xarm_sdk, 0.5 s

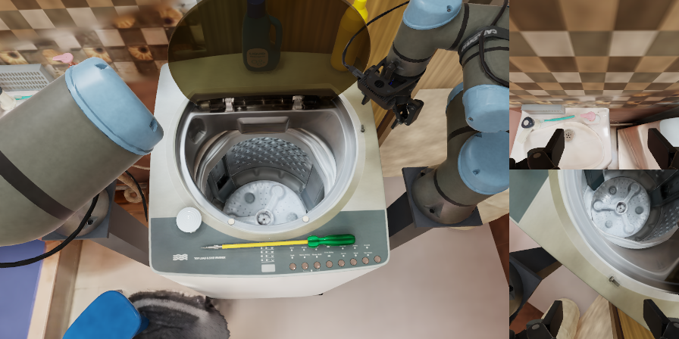R 170 -295 121, -4 0 -100, 79 62 -3, 87. L 379 524 424, 50 0 -86, 2 -100 0, 88. Camera -274 5 824, 40 1 -92, -3 -100 -2
right.set_servo_cartesian([170.0, -294.9, 120.9, -178.2, -1.3, 128.1])
right.set_gripper_position(845)
left.set_servo_cartesian([379.2, 523.8, 424.4, 179.7, -30.2, 1.0])
left.set_gripper_position(850)

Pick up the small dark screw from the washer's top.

right.set_servo_cartesian([190.6, -288.9, 82.1, -181.2, 3.7, 160.1])
